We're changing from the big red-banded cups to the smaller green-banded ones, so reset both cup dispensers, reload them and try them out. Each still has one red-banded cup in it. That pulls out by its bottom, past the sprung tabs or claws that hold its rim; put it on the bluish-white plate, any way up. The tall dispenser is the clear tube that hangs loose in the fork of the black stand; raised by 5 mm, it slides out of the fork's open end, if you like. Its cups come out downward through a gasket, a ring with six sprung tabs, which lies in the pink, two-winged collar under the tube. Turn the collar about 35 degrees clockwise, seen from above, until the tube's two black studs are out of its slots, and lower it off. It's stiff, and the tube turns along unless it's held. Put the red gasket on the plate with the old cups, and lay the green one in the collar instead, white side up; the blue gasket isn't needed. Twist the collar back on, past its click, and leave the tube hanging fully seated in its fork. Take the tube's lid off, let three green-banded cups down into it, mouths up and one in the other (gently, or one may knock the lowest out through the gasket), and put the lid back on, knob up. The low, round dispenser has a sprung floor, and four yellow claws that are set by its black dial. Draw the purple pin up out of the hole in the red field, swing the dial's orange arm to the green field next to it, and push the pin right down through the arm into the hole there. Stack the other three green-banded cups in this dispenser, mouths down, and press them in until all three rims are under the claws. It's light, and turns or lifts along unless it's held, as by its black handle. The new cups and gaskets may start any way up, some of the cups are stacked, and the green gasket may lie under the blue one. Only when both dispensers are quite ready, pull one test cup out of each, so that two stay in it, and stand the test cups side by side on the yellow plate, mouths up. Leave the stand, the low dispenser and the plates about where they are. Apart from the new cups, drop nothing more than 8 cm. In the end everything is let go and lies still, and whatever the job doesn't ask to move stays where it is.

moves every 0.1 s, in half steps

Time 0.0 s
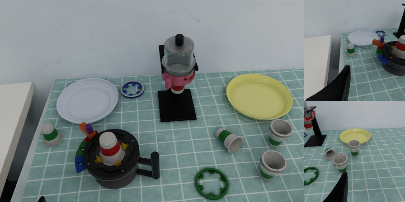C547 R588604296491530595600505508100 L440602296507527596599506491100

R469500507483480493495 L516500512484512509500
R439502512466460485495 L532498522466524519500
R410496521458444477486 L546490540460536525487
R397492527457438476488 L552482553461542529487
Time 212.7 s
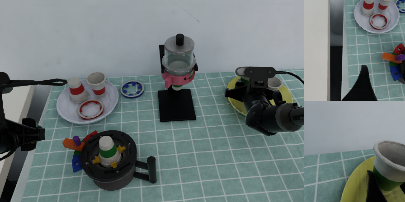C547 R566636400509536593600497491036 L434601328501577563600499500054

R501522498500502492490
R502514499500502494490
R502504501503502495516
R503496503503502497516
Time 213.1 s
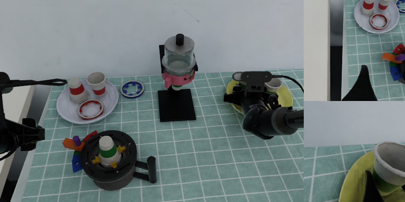C547 R566640400511537592599493491045 L434601328501577563600499500054

R502496501502500499511
hold
hold
hold
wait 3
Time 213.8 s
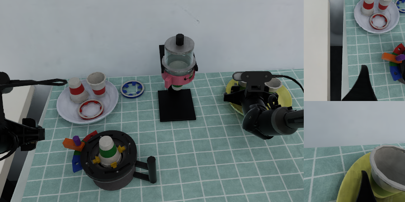C547 R566640400511536592599493491051 L434601328501577563600499500054

hold
hold
R501494489
R498486480
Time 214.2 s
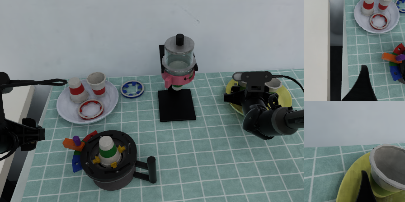C547 R566640399511537592599492491051 L434601328501577563600499500054

R495472449496492501500
R488456426492484502500
R483442398489472505505
R481436382485466507505
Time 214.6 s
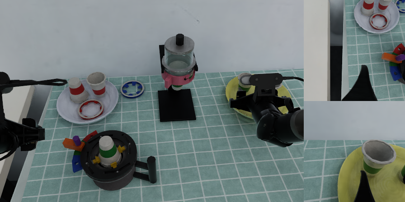C547 R564632386502541591600494501055 L434601328501577563600499500054

R484434365481462508506
R488432353481460508500
R495432347485462507500
R498434344489462504500
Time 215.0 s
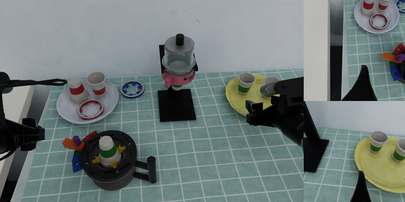C547 R563621365482547586598499521059 L434601328501577563600499500054

R499436348494466500500
R501440353497468497500
R500464406497480497500
R500488454498492499500
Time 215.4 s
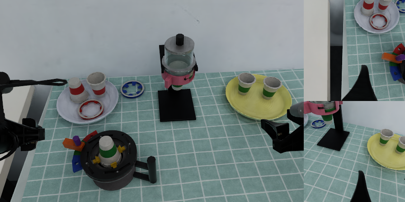C547 R562609341466548581592499540059 L434601328501577563600499500054

R504502486
R506506494
R505504496
R505504496
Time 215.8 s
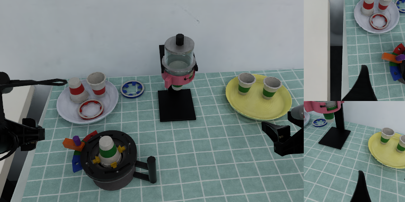C547 R562609340465548580592499540059 L434601328501577563600499500054

R506502498
R504502499
hold
hold
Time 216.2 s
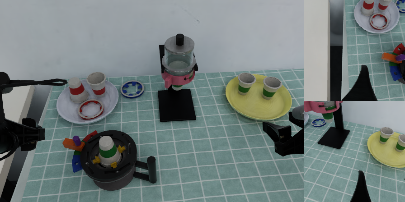C547 R562609340466549581592499539059 L434601328501577563600499500054

hold
hold
hold
hold
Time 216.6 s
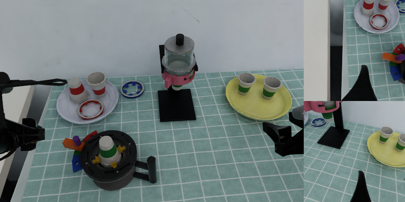C547 R562609340466549580592499539059 L434601328501577563600499500054

hold
hold
hold
hold
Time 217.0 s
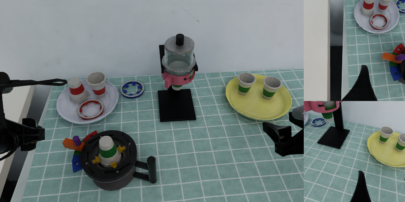C547 R562609340466549580592499539059 L434601328501577563600499500054

hold
hold
hold
hold
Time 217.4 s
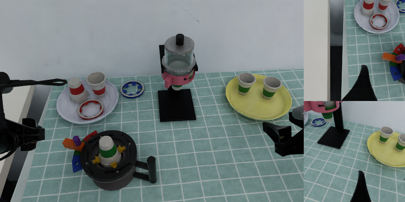C547 R562609340466549580592499539059 L434601328501577563600499500054

done
